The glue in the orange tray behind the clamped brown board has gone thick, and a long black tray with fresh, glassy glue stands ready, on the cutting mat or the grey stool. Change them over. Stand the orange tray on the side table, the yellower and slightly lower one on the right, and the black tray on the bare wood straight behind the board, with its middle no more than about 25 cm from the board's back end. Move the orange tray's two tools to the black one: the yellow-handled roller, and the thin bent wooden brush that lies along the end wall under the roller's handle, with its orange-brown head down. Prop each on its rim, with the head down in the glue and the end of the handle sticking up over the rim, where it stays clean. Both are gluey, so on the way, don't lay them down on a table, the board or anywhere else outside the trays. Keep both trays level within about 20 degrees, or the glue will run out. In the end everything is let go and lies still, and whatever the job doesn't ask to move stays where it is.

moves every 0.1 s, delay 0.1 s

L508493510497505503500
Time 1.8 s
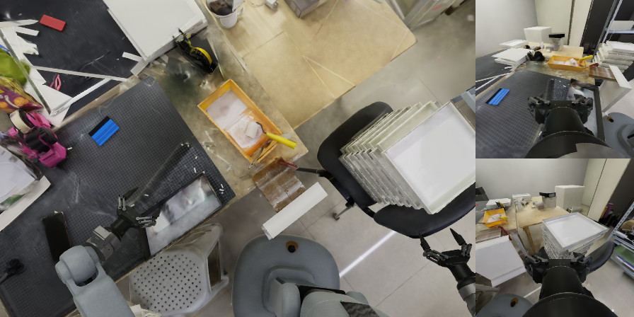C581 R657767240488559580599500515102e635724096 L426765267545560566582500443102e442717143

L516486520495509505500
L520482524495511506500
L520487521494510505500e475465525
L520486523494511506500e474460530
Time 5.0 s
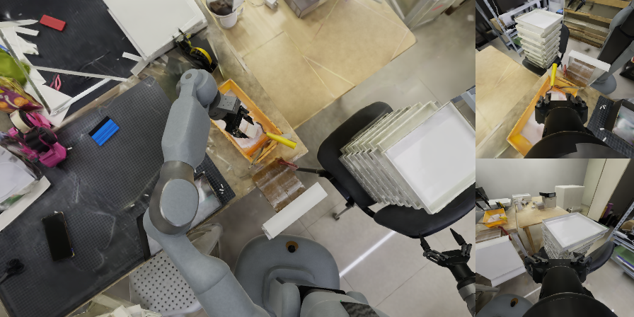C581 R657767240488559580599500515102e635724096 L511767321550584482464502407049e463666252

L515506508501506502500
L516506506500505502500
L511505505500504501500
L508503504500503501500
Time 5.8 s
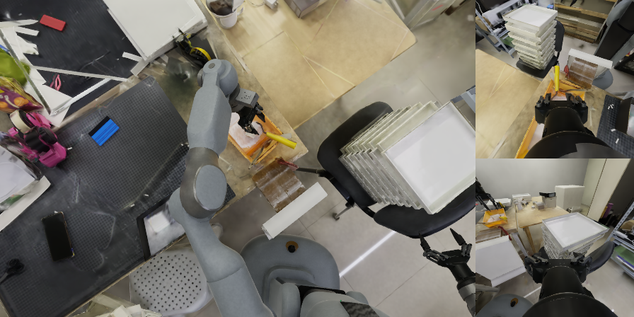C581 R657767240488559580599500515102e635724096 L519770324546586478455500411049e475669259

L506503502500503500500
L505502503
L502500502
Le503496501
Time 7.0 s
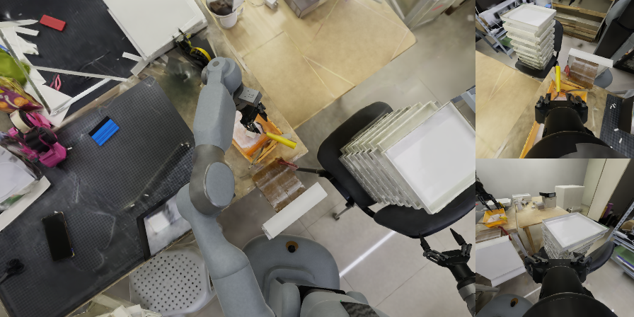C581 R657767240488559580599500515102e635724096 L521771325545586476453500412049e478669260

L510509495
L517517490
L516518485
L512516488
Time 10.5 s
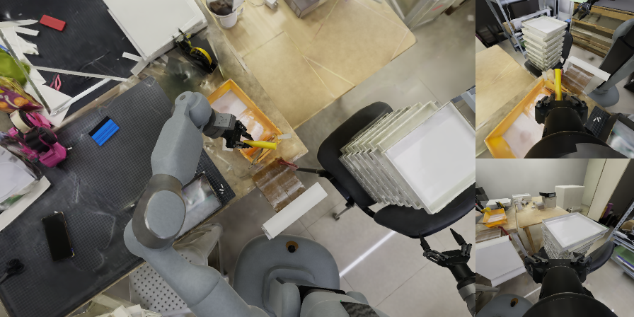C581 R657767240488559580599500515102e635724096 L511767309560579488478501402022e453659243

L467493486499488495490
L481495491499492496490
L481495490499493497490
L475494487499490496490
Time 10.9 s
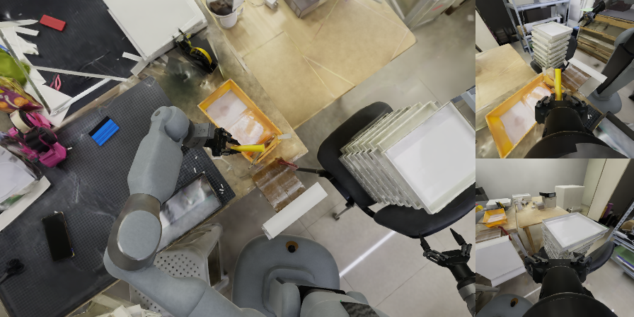C581 R657767240488559580599500515102e635724096 L500765304566575495493500400022e442660231

L467496484499487496490e470511458
L482498490500492497490
L486498491500491498490
L479499487500487499490
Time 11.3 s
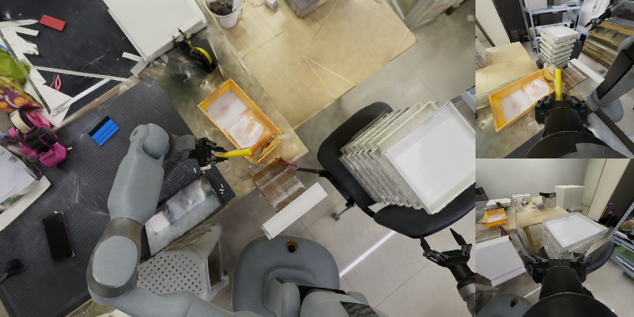C581 R657767240488559580599500515102e635724096 L489765299568573503506498400022e434663218

L478503484499488499490
L485506481500488501490
L485507480501485504490
L494506483500490502490
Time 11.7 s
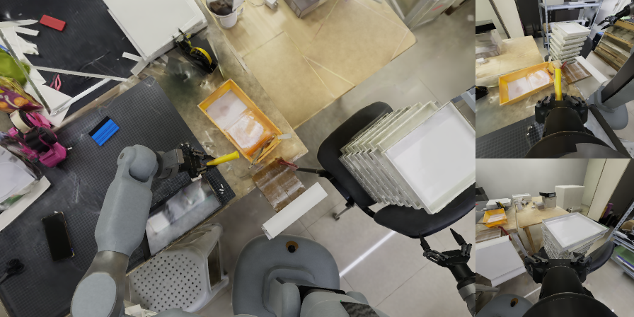C581 R657767240488559580599500515102e635724096 L478768292563576516526498404022e426672199

L498499484501492501490
L487498481501490503490
L486503473500488501490
L486504477501489502490
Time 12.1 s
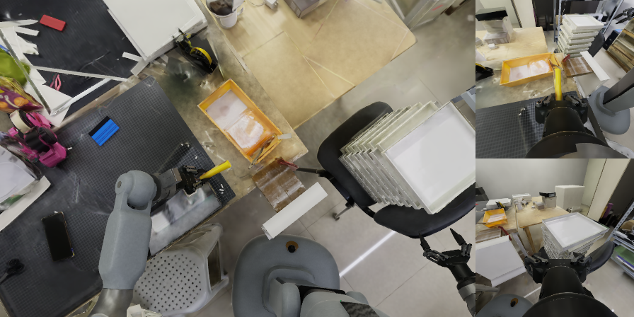C581 R657767240488559580599500515102e635724096 L472771281555579526543499410022e425693175

L487508479501489501490
L489509483501491501490
L491507488501493501490
L496508495501496500490
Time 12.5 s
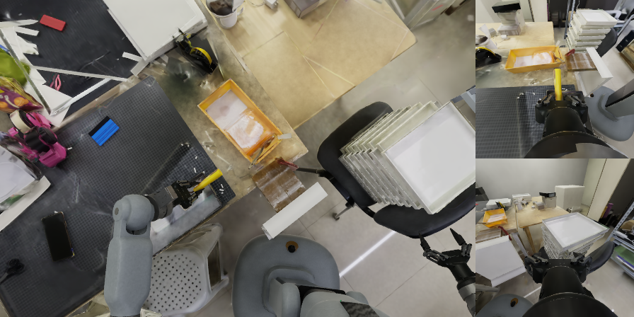C581 R657767240488559580599500515102e635724096 L467775274550580532554500416022e429701161

L499510499
L500510501
L499509501
L499507501
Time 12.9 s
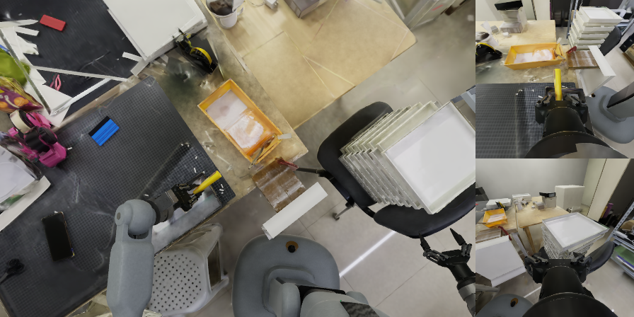C581 R657767240488559580599500515102e635724096 L466779273550580534556500417022e430702159

L499506502
L499506502
L500506502
L500504502
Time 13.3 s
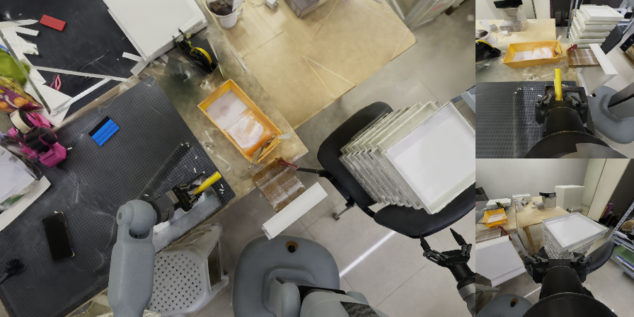C581 R657767240488559580599500515102e635724096 L466782273550580534556500417022e430702159

L500501502
L500499503
L500498503
L500498502
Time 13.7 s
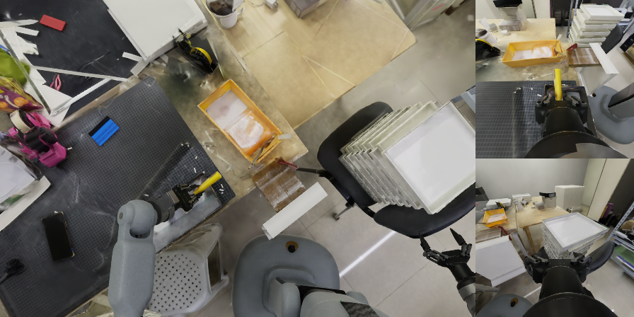C581 R657767240488559580599500515102e635724096 L466783273550580534556500417022e430702159

hold
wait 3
L500500500500500500520
L500500500500500500520
L500500500500500500517
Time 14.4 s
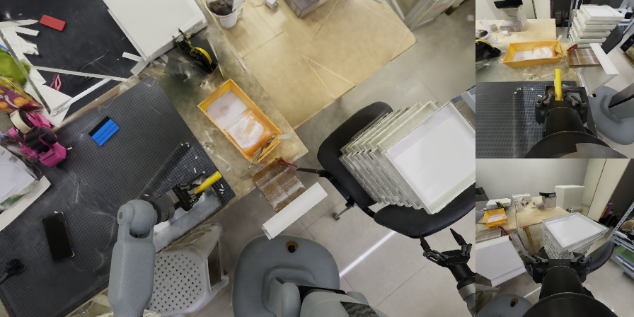C581 R657767240488559580599500515102e635724096 L466782273550580534556501417030e430702159

L500500500500500500505
hold
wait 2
L495486497
L491471494
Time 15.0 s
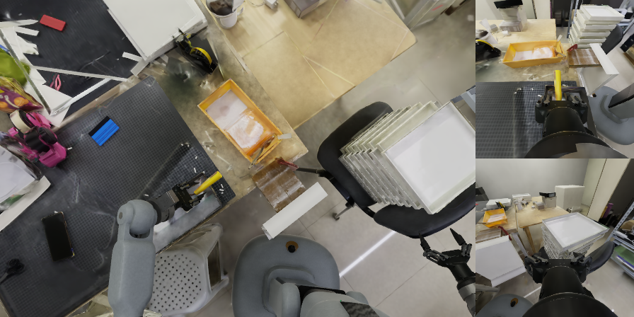C581 R657767240488559580599500515102e635724096 L465780273550580534556500417041e429702160

L503464504497499497500
L517464515495499494500
L524476522495500494500
L525492521495499495500
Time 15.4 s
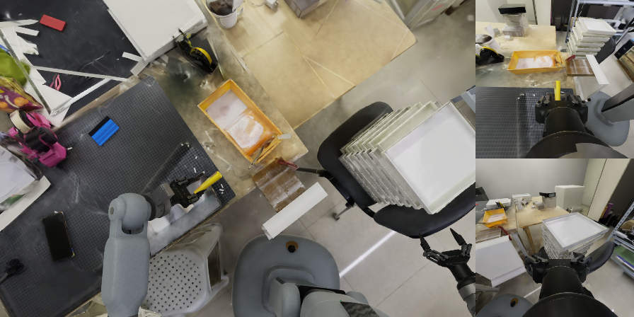C581 R657767240488559580599500515102e635724096 L469767277554578531557493418041e428699163

L526500519494499495500
L515500510496500497500
L515502509496499500500
L525504513494498500500e494471531
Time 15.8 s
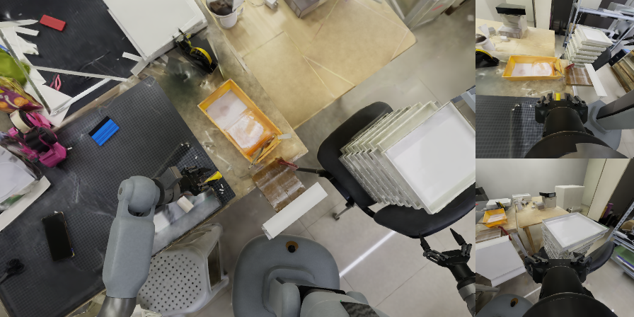C581 R657767240488559580599500515102e635724096 L478766284558576527557485419041e425693176

L532502515494499501500e495459542
L517505506495500501500
L519508500493499505494
L524508503491497508494
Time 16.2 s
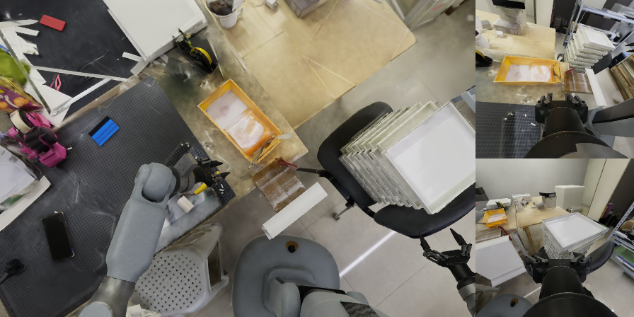C581 R657767240488559580599500515102e635724096 L488766289557579523560480423040e424681189

L529503502492500508500
L521506497492498510495
L516507493492497511495
L514505492494498509500
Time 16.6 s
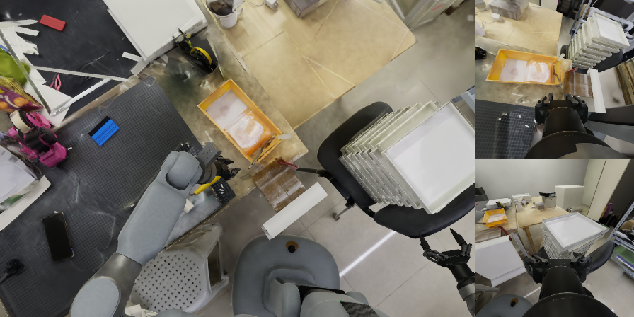C581 R657767240488559580599500515102e635724096 L498768291546588516566479428034e427667203

L503504491495497510500
L502505487495496509500
L500502489496497509500e521462519
L500503490496498507500e519470516
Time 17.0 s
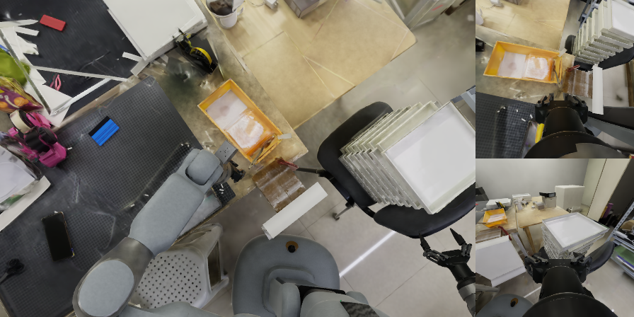C581 R657767240488559580599500515102e635724096 L500769288533594512573483434031e434650214

L500503492497497507500
L500505492497494507500
L501506490496495508500e524476519
L500505492497497506500e525475518
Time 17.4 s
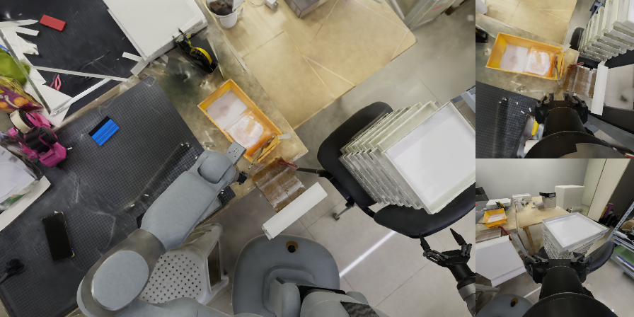C581 R657767240488559580599500515102e635724096 L501770286523597510579488440031e441641220

L500503496499499503500
L498502497
L500501498
L500501498
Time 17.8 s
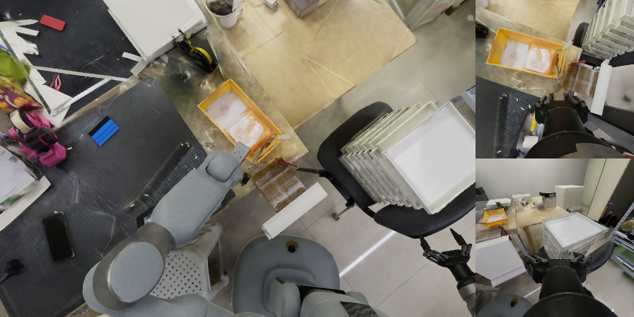C581 R657767240488559580599500515102e635724096 L501771285519598509581490442031e447636225

L500501498
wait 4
L508507509
L515512516
L513511516e530491528
L509511513500501500500e532488525
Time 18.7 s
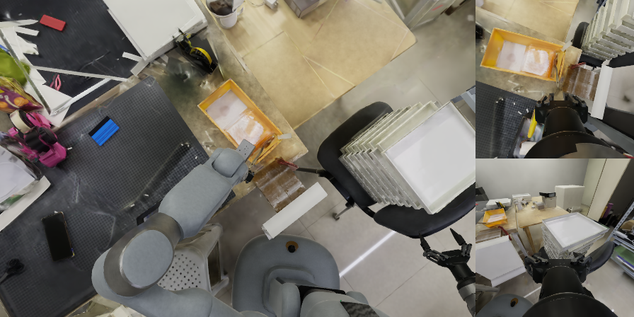C581 R657767240488559580599500515102e635724096 L505774288519598508580489442031e451636230

L505512509
L503511506
L505508506e522494514
L504506506e526490514
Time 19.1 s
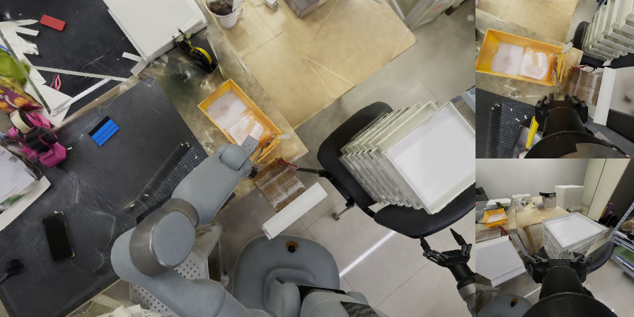C581 R657767240488559580599500515102e635724096 L508779291519598508580489441031e460634238

L500506503
L500507502
L502506502e515498508
L502505503e517496509
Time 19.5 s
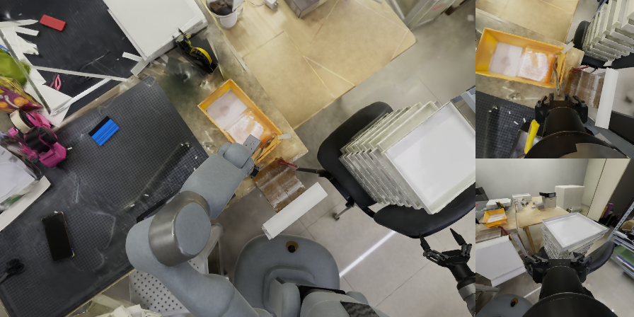C581 R657767240488559580599500515102e635724096 L509781292519598508580489441031e467633242

L500505502
L499503500500500500468
L500500501500500500468
L500500501500500500480
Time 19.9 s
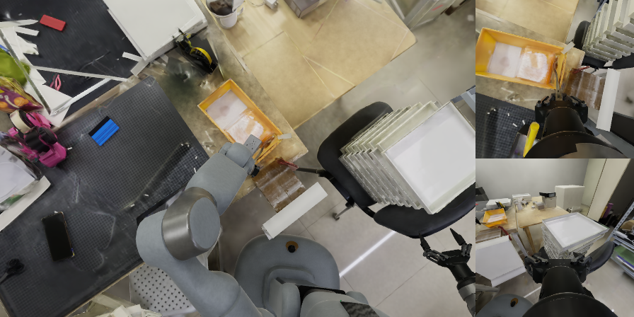C581 R657767240488559580599500515102e635724096 L509783292519598508580490441015e470632244

L500500501500500500491
L500500501500500500491
L500500500500500500491
hold
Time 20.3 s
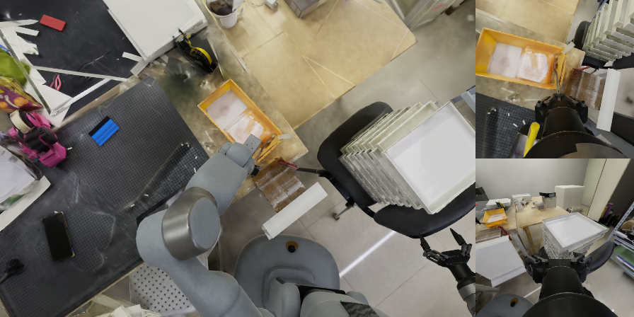C581 R657767240488559580599500515102e635724096 L509783293519598508580490441009e470631243

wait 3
L499483501
L498466502
L486460500501502499491
L472464493501503499491e496471471
L465477490e498477476
